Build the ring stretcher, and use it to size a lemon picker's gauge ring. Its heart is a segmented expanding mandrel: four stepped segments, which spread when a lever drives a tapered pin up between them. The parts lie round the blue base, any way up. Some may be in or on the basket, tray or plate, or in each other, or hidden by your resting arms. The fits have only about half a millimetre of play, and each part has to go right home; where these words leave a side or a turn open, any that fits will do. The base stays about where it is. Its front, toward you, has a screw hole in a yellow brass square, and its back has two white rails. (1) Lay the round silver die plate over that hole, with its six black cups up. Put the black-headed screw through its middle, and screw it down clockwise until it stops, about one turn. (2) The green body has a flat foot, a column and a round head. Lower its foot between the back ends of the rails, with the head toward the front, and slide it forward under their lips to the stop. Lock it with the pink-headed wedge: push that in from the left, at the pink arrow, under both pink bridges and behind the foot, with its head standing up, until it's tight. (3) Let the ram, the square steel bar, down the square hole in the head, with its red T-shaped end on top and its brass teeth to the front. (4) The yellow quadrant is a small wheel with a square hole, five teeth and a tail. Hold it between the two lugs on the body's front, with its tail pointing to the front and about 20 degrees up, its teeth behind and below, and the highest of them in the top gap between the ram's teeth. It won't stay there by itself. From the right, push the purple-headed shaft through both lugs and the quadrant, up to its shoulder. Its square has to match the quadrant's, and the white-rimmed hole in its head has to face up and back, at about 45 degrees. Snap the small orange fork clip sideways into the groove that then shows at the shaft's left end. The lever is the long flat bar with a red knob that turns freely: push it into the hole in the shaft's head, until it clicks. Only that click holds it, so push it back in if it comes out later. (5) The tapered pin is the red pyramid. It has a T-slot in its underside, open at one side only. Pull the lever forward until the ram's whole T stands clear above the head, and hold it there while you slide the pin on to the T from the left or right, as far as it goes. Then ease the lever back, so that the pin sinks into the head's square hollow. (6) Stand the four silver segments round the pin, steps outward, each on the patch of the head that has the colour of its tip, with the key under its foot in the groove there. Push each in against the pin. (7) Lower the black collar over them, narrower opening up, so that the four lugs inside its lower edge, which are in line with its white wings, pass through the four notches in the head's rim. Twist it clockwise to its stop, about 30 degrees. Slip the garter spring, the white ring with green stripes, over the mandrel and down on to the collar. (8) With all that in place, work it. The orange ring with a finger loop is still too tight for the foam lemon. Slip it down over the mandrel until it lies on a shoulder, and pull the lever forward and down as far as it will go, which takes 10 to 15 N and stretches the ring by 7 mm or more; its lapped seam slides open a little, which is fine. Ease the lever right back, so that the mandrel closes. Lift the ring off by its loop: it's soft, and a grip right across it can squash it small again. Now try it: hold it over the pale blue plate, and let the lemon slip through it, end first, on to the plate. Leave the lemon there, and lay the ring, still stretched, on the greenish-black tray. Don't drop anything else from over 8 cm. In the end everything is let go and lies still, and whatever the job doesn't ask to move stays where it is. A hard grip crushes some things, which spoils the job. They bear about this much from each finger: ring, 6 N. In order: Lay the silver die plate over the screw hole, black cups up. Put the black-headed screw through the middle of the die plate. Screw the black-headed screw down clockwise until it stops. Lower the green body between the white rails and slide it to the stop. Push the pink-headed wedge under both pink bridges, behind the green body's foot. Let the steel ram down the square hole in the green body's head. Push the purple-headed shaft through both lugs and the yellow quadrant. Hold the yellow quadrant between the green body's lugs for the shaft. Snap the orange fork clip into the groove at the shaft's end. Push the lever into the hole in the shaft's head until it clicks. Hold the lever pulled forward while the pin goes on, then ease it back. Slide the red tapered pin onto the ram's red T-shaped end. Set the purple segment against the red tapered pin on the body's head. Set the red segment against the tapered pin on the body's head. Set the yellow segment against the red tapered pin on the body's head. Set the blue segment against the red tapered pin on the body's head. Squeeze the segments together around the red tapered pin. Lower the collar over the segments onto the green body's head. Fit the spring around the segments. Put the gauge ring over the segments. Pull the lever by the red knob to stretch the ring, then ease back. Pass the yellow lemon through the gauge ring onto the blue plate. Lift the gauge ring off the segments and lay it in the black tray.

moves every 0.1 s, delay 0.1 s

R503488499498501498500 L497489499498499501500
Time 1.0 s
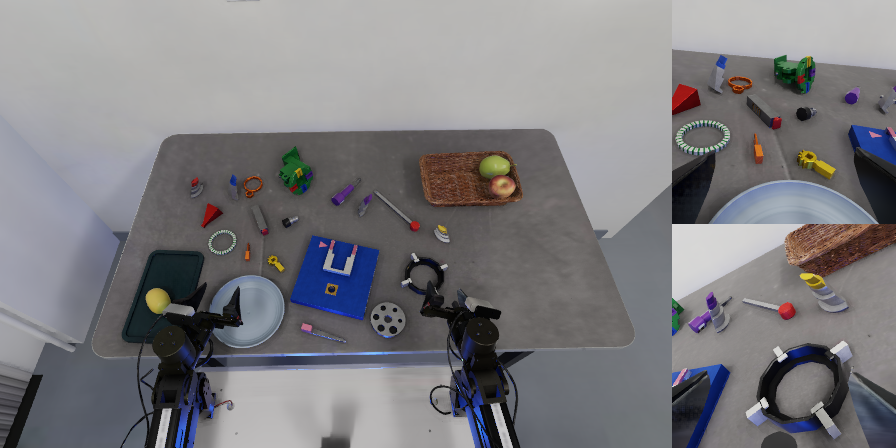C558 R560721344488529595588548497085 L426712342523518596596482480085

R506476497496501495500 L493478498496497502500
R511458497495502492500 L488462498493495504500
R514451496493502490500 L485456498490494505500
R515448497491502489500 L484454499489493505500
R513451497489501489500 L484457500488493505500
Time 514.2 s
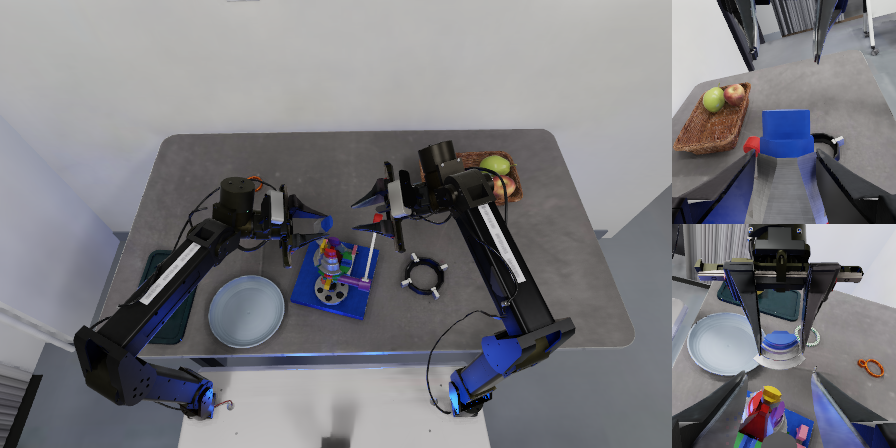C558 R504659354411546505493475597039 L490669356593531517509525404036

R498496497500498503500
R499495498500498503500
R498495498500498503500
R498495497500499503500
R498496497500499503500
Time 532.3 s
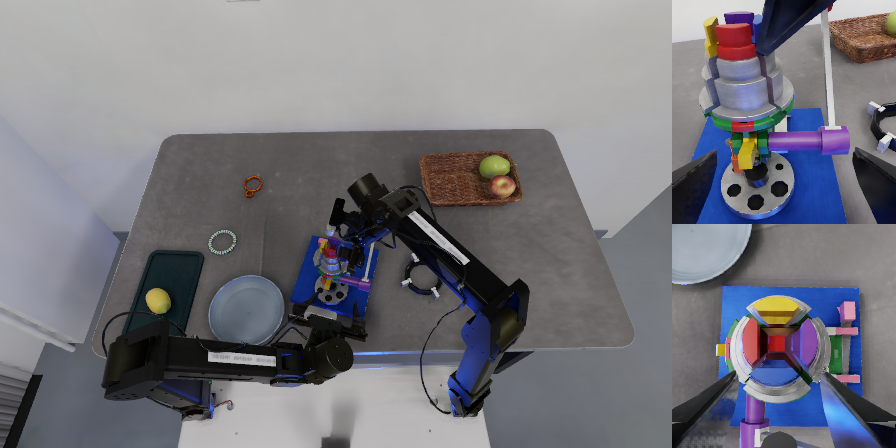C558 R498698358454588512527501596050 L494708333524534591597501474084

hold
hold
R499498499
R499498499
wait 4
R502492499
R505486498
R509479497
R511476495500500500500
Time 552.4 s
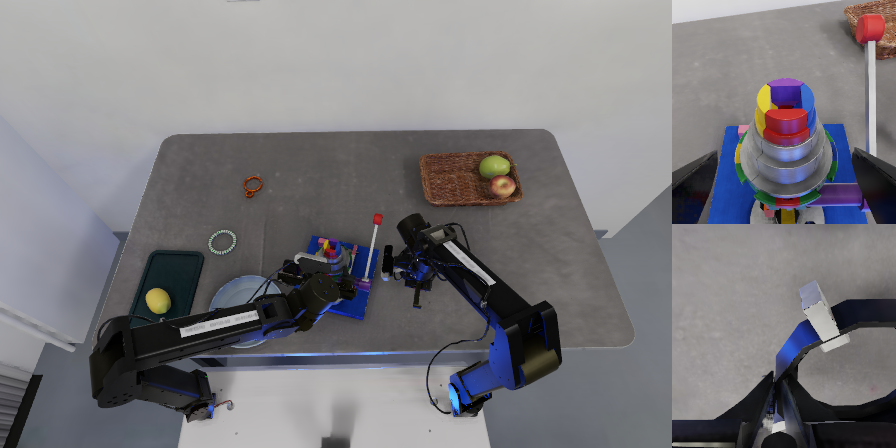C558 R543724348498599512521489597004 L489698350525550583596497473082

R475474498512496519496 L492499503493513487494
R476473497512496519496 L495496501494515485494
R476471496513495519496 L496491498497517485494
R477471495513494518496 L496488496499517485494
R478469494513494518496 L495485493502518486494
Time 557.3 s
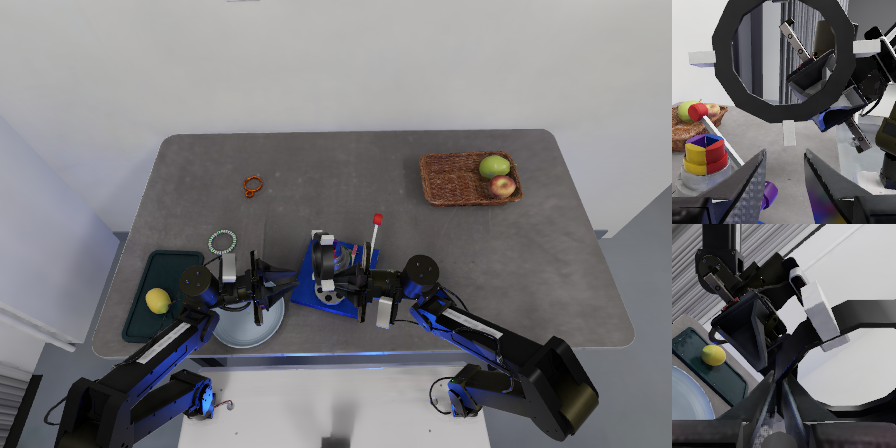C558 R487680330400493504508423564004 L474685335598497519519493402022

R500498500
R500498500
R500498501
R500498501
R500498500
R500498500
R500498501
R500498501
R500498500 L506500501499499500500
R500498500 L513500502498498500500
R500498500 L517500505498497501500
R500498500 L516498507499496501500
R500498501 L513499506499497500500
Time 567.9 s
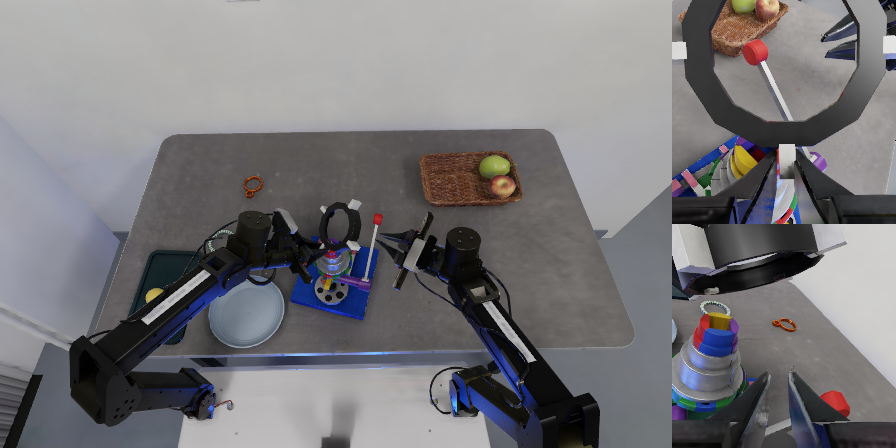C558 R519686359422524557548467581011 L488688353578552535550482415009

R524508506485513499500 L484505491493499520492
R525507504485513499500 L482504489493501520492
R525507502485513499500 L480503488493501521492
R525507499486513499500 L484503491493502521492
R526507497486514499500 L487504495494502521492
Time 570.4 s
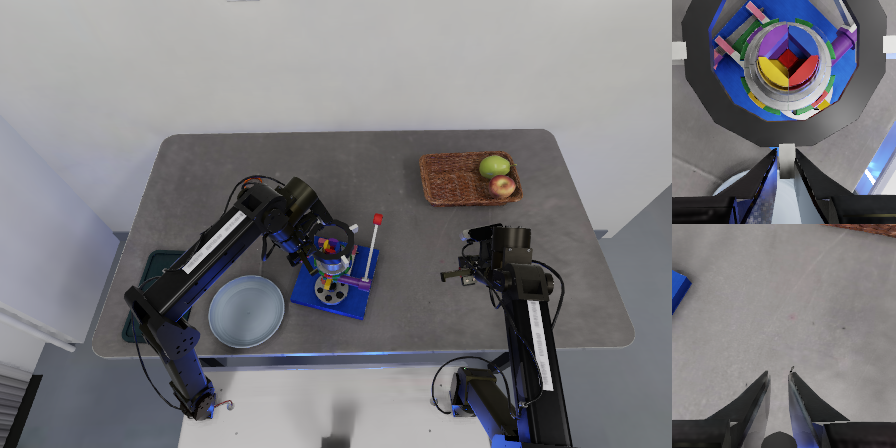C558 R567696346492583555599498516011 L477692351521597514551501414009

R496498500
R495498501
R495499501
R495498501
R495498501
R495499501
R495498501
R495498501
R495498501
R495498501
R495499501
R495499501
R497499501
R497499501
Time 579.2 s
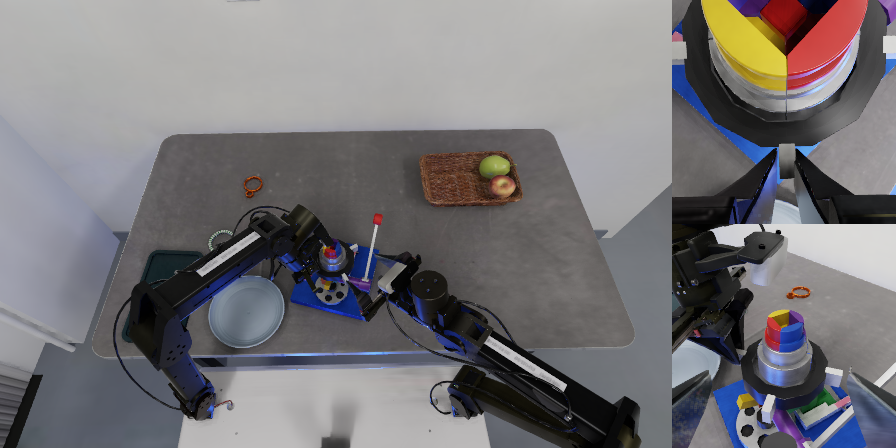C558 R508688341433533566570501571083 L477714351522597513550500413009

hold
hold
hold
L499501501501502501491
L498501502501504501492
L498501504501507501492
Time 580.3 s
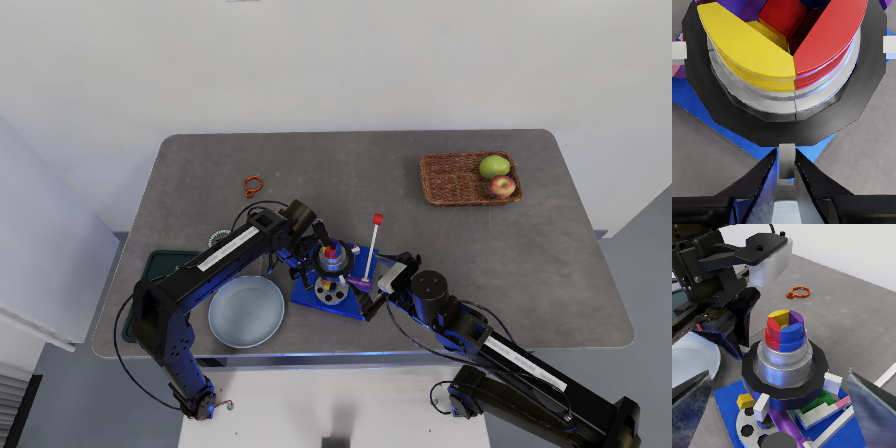C558 R508688341433533566570501571083 L476714354524597510536501407009

L498501506500511501491
L498501506500511501491
L499501505500511500491
L499501505500511500491
L499501505500511501492
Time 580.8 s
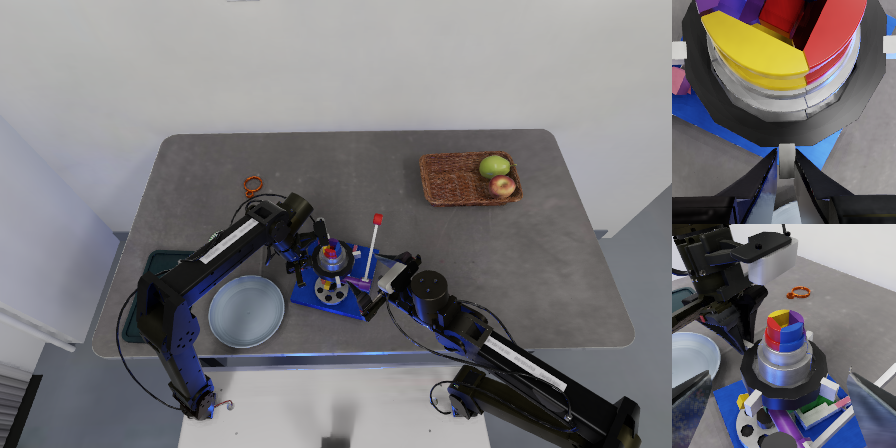C558 R508688341433533566570501571083 L476714356525597507520502402009

L499500505500511501492
L499501505500511501492
L500501505499511500492
L500501505499511500492
L500501505499510500492
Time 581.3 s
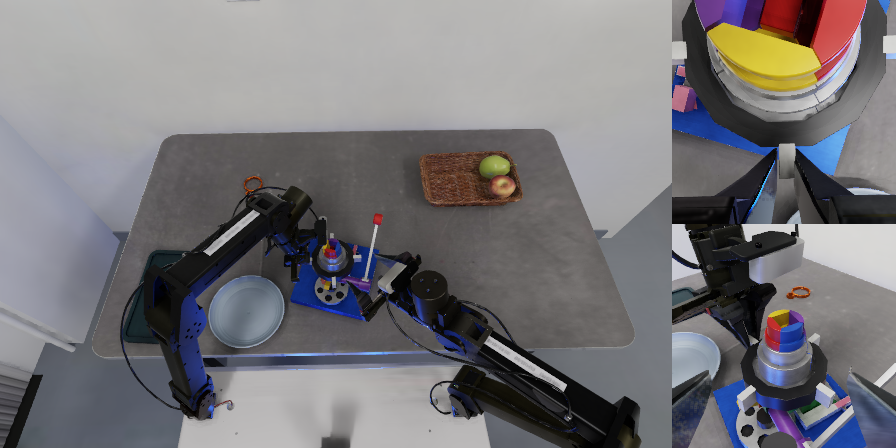C558 R508688341433533566570501571083 L475714359525597503503502400009

L500501505500510501492
L500501504500510501492
L500501504500511501491
L500501505501510500491
L500501505501507500491
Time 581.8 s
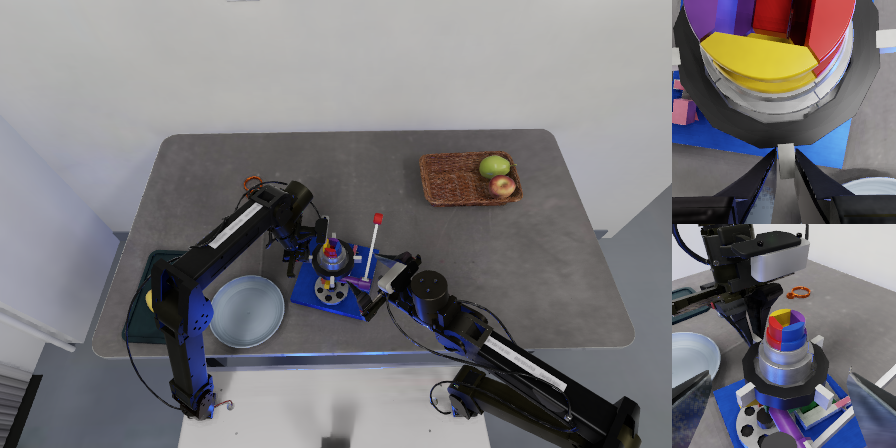C558 R508688341433533566570501571083 L475714360525597498491500400010

L500501505502504500491
L500501504502503500491
L500501505502503500491
L500501505502503500491
L500501504502503500491
L500501504502503500491
L500501505502502500491
L500501504502502500491
L500501504502503500491
L500501505502502500491
L500501505502502500491
L500501504502502500491
L500501504502502500491
L500501505502502500491
L500501505502502500491
L500501504502502500491
L500501504502502500491
L500501504502502500491
L500501505502502500491
L500501505502502500491
L500501504502502500491
L500501504502502500491
L500501504
L500501504
L500501502501501500491
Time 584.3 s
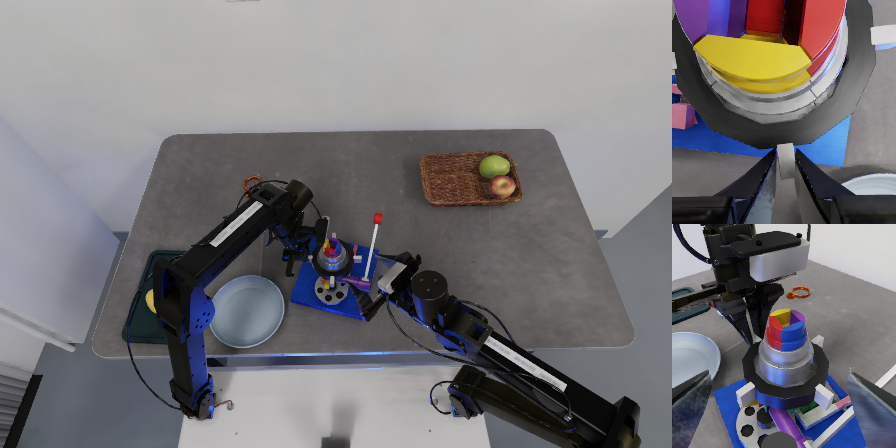C558 R508688341433533566570501571083 L475714360525597497489500401010

L499500499500500500491
L499500499500499500524
L499500500499499500524
L499500499499499501519
L499501495497498501500
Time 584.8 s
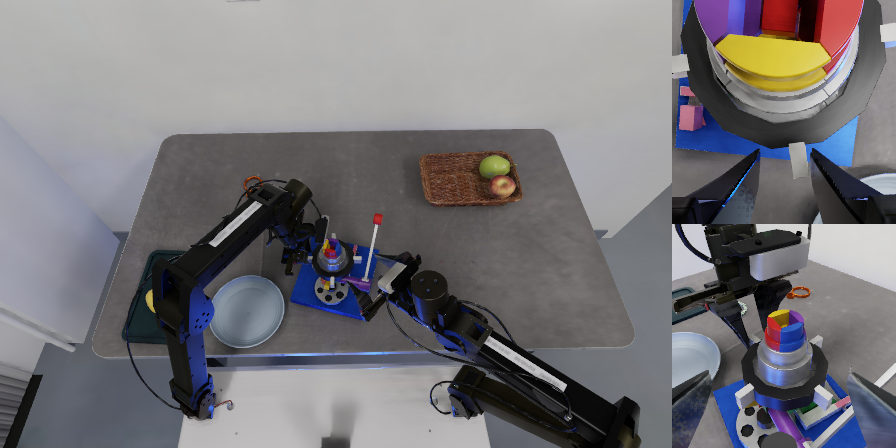C558 R508688341433533566570501571083 L476714361526597499487502401031

L499502493496498501500
L499501493496498501500
L499501493496498501500
L499502493496498501500
L499502493496498501500
L499501493496498501500
L499501493496498501500
L499501493496498501500
L499502493496498501500
L499502493496498501500
L499501494497498501500
L499501494497498501500
L499501494497498501500
L499501494497498501500
L499501494497498501500
L499501495
L499501496
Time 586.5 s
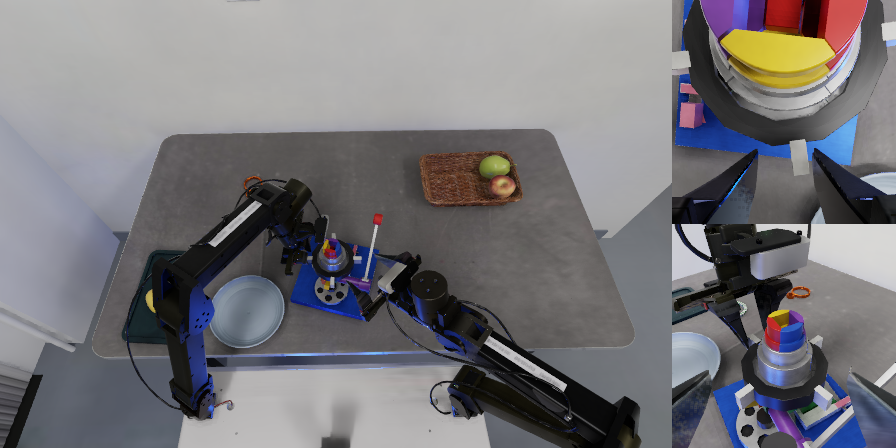C558 R508688341433533566570501571083 L475714361525597499488502401033

L499501496
L500501496
L500501496
L500500496
L499500496
L499501497
L499501497
L500500496
L500500496
L499501497
L499501497
L498493497
L496485497
L492478499499500501500
L487476501
L479491509501502504513
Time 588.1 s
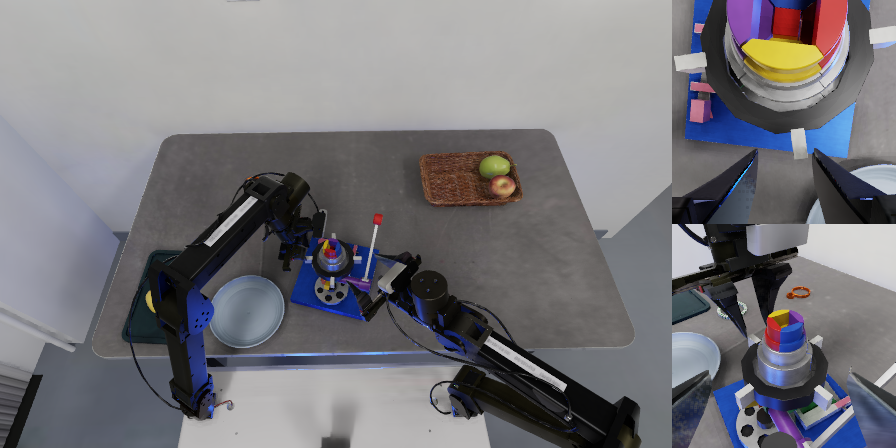C558 R508688341433533566570501571083 L474708362525597500488503401033

L473507516503504507513
L476512516503504507507
L477514516504505507514
L476516518504506507514
L472519521505506508508
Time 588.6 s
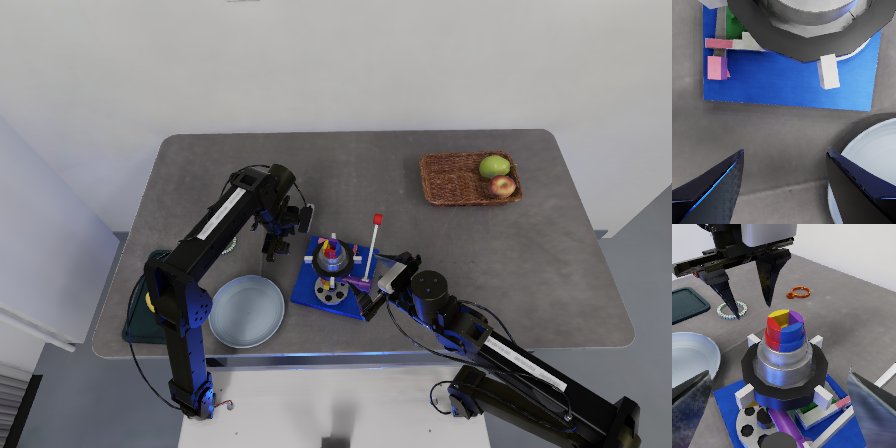C558 R508688341433533566570501571083 L463709369517598504482507402054

L481513513503504506500
L480512511502504506514
L476514513502505507514
L468519517503505509508
L478513511502503506500
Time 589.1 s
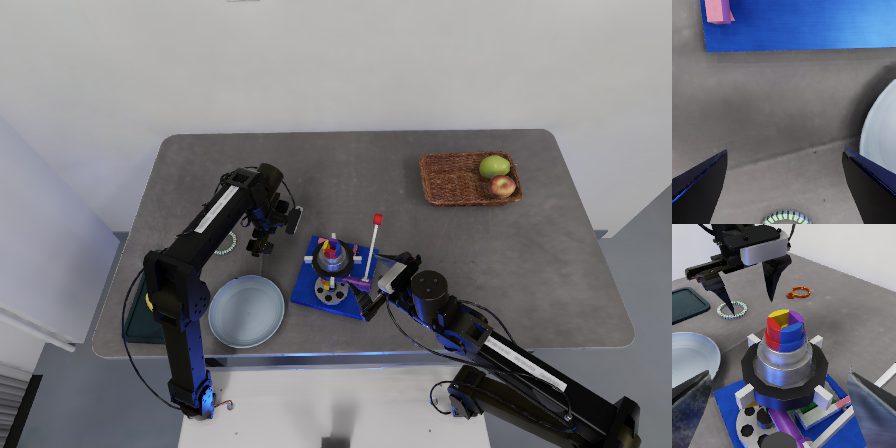C558 R508688341433533566570501571083 L452716377507599509474511404071

L479512510502504506512
L474514511502505508512
L467517513501506510507
L477512508500504507500
L477511506500504507500
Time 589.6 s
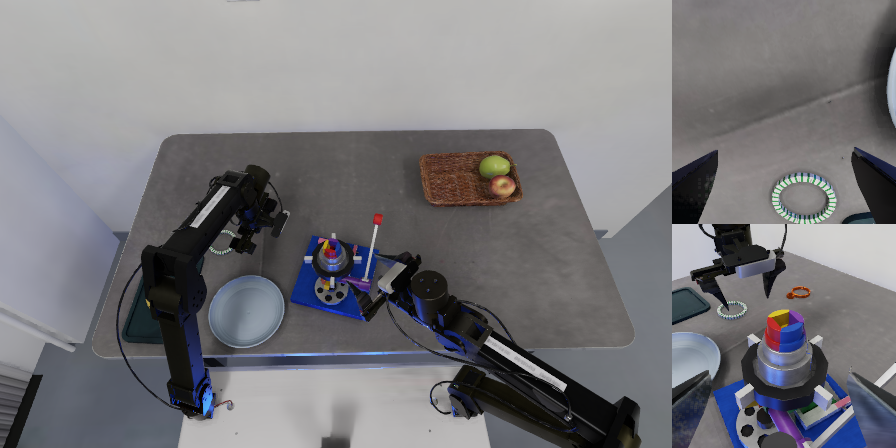C558 R508688341433533566570501571083 L440722383496599513466511407082

L472513506500505508500
L465516508500505510500
L475512506500503507500
L480510503499503506500
L480509502499503506500
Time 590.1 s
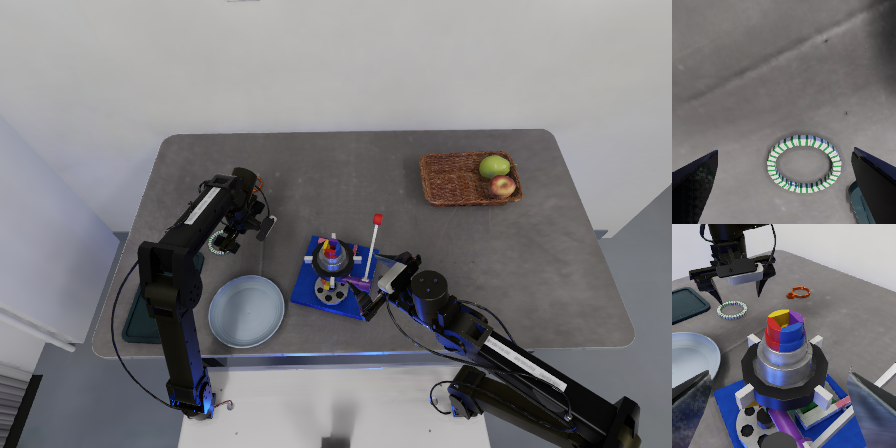C558 R508688341433533566570501571083 L428727387486598515459508409082

L479510501498503506500
L481509501498503505500
L485508500498502504500
L488507500498502504500
L492505499499501503500
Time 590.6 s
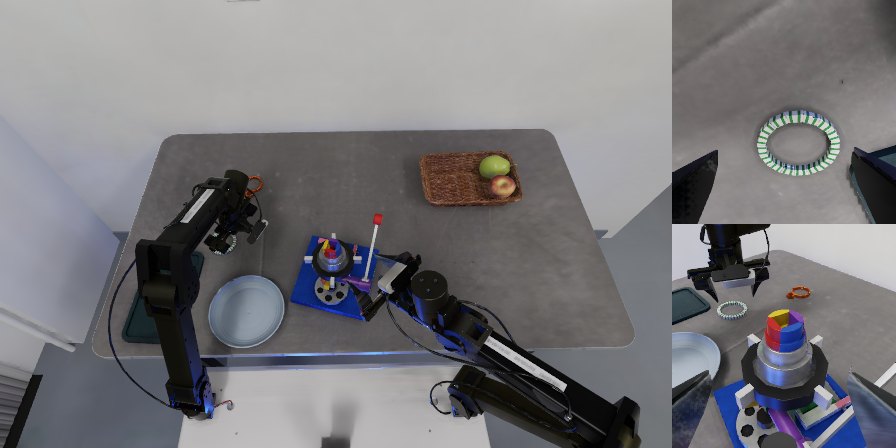C558 R508688341433533566570501571083 L420730388480597515454504411082

L493504498
L493504497498500502500
L492503498498501503500
L492504498498501503500
L493504498
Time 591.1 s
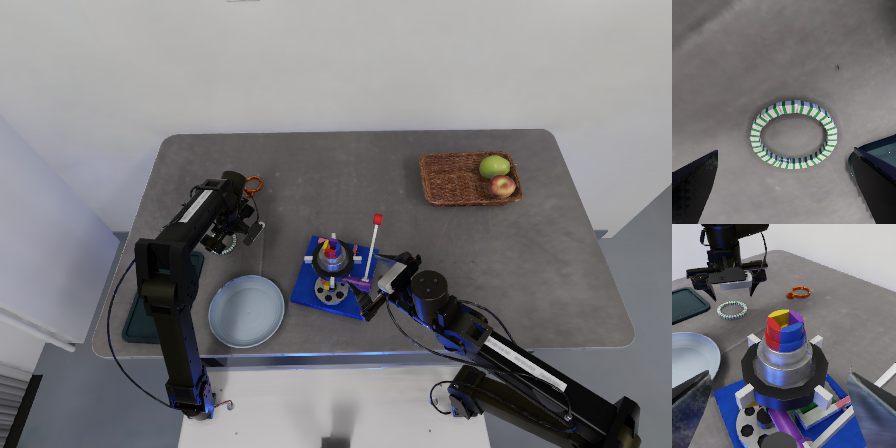C558 R508688341433533566570501571083 L417731389477596515452502412082

L495504497
L498503497
L499503497
L499502497
L499502497
L499502497
L499502497
L499502497
L499502497
L499502497
L499502497
L499501498
L499501498
L499501498
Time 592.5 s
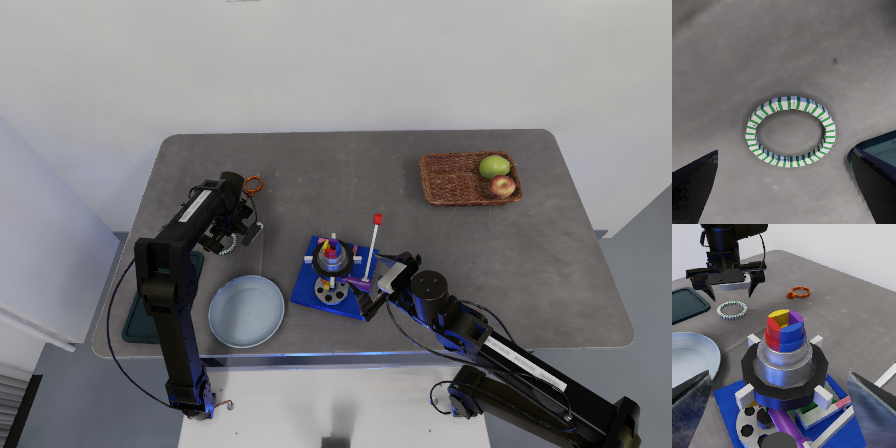C558 R508688341433533566570501571083 L415732389476596514452501413082

L500501498
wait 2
L498505499
L497511500
L495517501
L494520503
L495519504
L495517504
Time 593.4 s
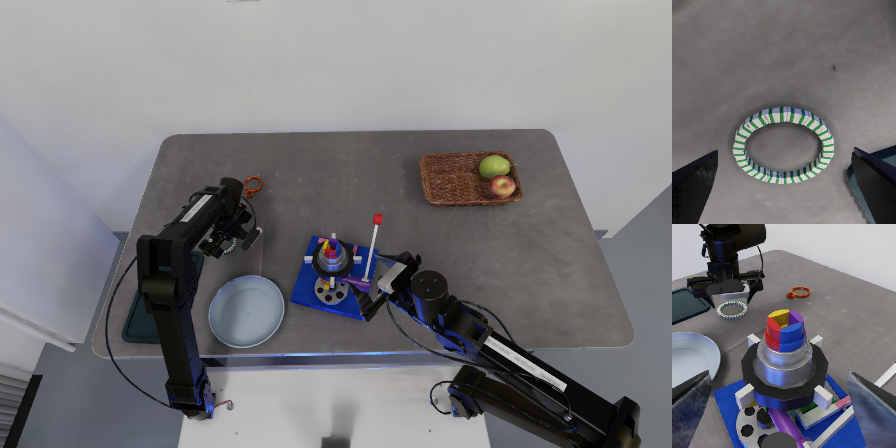C558 R508688341433533566570501571083 L413739388476596513452500412082

L496515503
L496515503
L497512503
L498508503
L499504502
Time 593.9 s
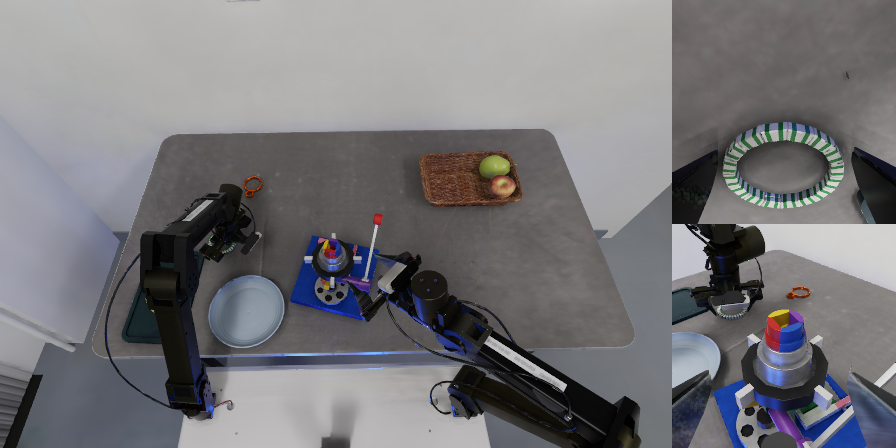C558 R508688341433533566570501571083 L411746389476596514452500412082

hold
L500501500500500500495
L500500499500500500495
L500500500500500500494
L500500500500500500494
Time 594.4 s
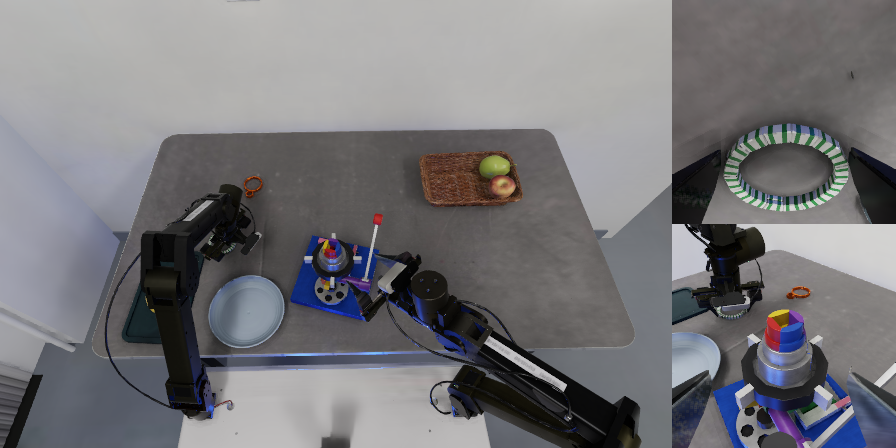C558 R508688341433533566570501571083 L411746390476596514452501412078

L500500500500500500494
L500500500500500500495
L500500500500500500495
L500493500500500500507
L500485500
L500475500
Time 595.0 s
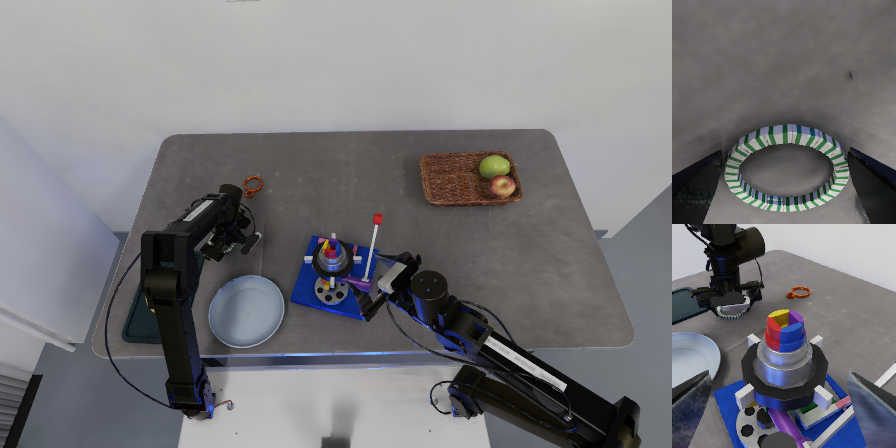C558 R508688341433533566570501571083 L411746390476596513452500412077

L500468500
L500474499
L500483497
L500492497
L500495499
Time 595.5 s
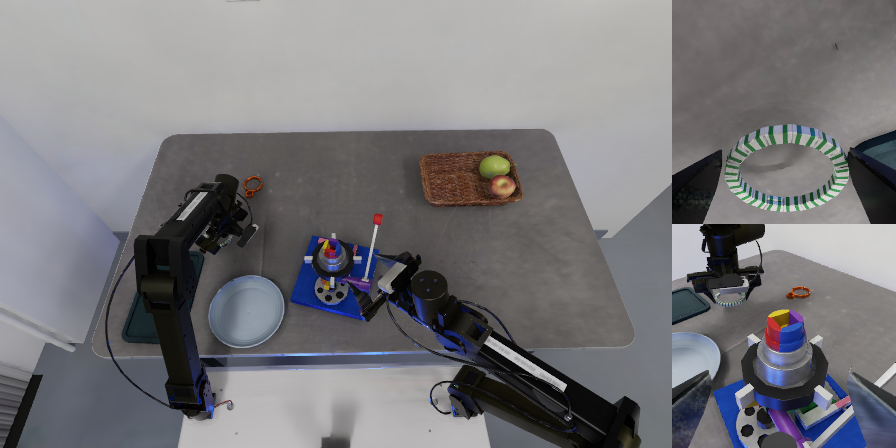C558 R508688341433533566570501571083 L411736390475596513452500412077

L500496500
L500497500
L500497500
L500497500
L501497500
L500497500
L500498500
L500498500
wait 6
R506500494503500502500 L509494502500504500500
R512499488506500505500 L518489503501509500500
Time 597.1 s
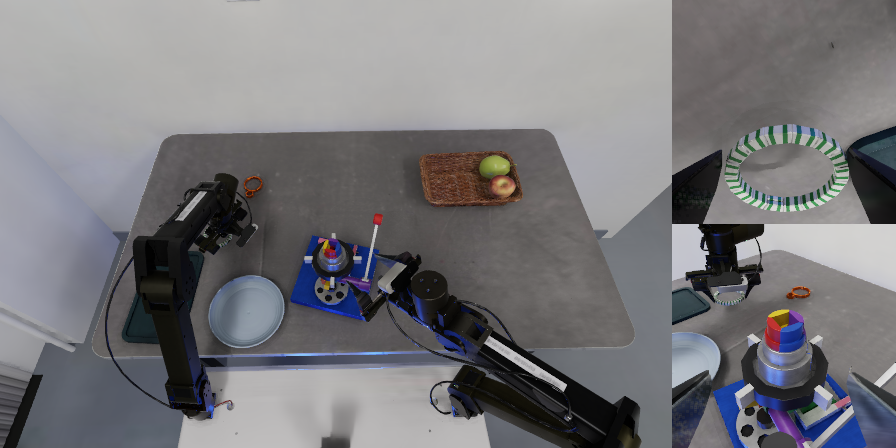C558 R509688340433533566570501571083 L411735389476596514452500412077

R517498484509500508500 L528483504501514499500
R517498483510501509500 L533480503502516499500
R514499486508501508500 L527484502501513499500
R509500492505501505500 L527484500501514500500
R506500495504500504500 L529483499501515500500
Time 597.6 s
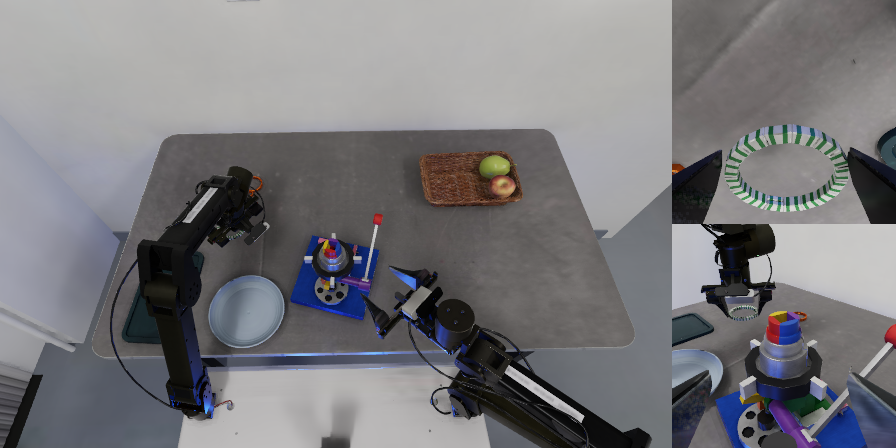C558 R516688333430516570571501571083 L423727391480596521436503423077

R504500496503500503500 L527483498501514500500
R502499498 L529482497502515499500
L530482496501516499500
L526483497501514500500
L528483495502514500500
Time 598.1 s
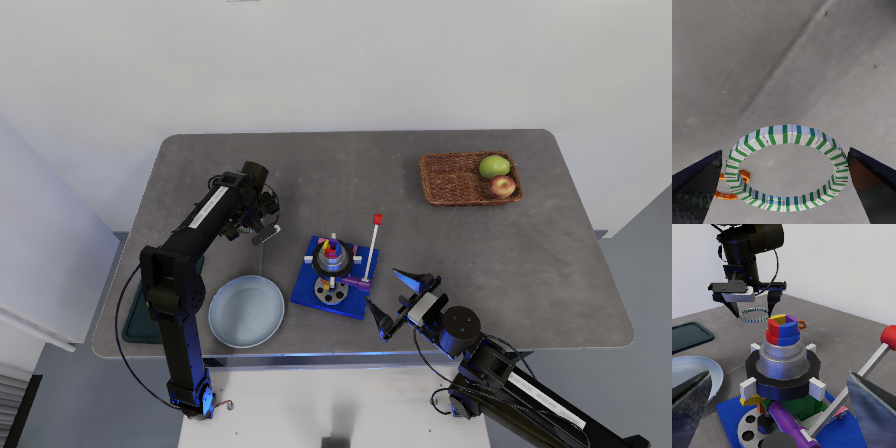C558 R517688332430512570571501570083 L436718391485595528420505440077

L530482492502515500500
L525482494502514499500
L527482493502515499500
L528481490502515500500
L525483491502514500500
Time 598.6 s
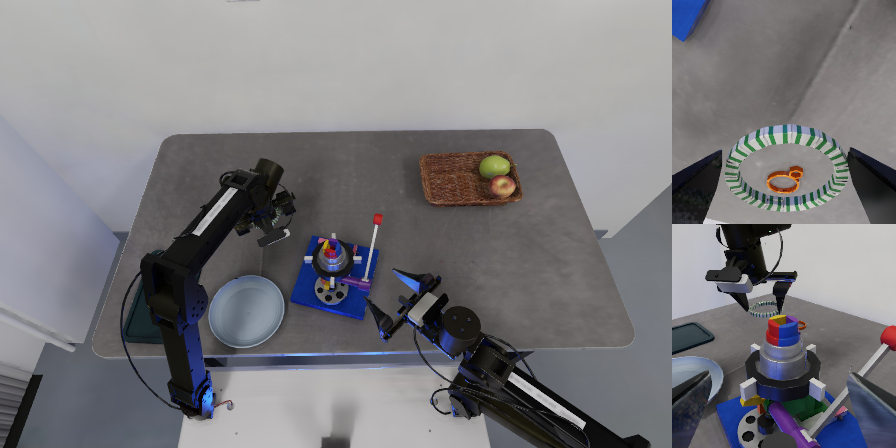C558 R517688332430512570571501570083 L448710388493594533409507459077

L526482489502514500500
L526481488502515500500
L523483489502514500500
L524482487502514500500
L525481485503515501500
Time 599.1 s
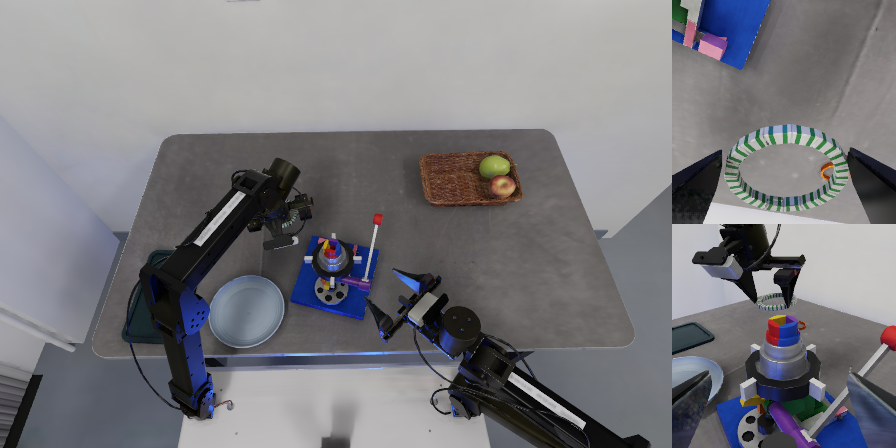C558 R517688332430512570571501570083 L461701383501593537402509480077

L522483486503514500500
L522482485503514500500
L522481484503515500500
L521483485502514500500
L520482483503514500500
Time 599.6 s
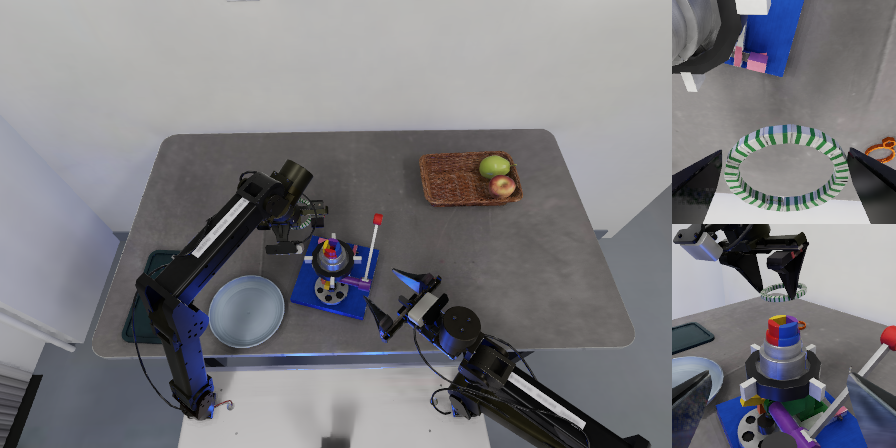C558 R517688332430512570571501570083 L471692376509591540400509503077

L521481480503515501500
L518483482503514500500
L518483481503514500500
L518482479504515500500
L517484481504513500500
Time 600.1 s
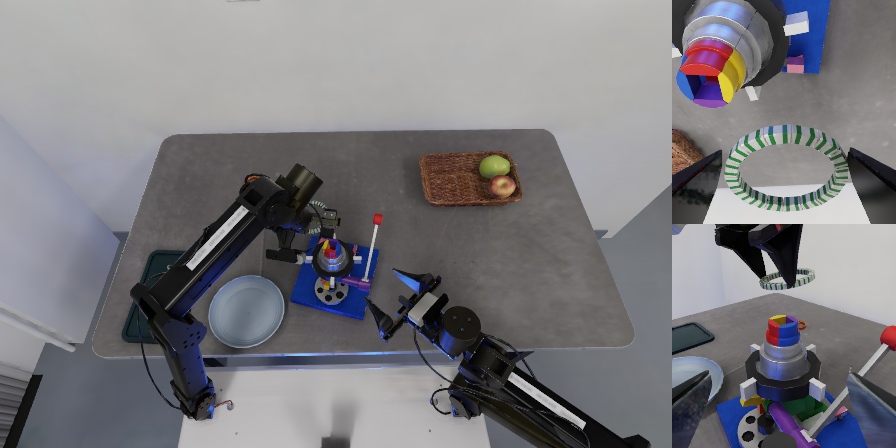C558 R517688332430512570571501570083 L480684367518589541403509525077

L516482480504514500500
L516482477504516501500
L513486481503513500500
L510502486499509503500
L508516490495507507500
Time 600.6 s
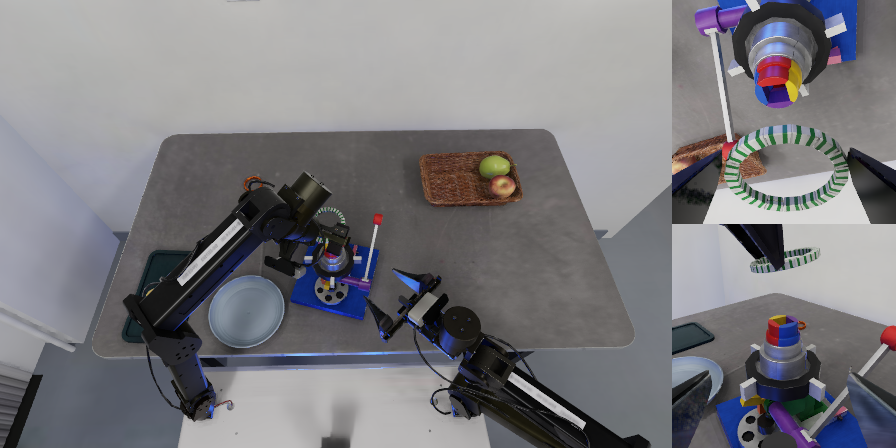C558 R517688332430512570571501570083 L487676357528587540411507545077

L505524493493505509500
L502524497493503508500
L500520499495501506500
L500516500496501504500
L500514500497501504500
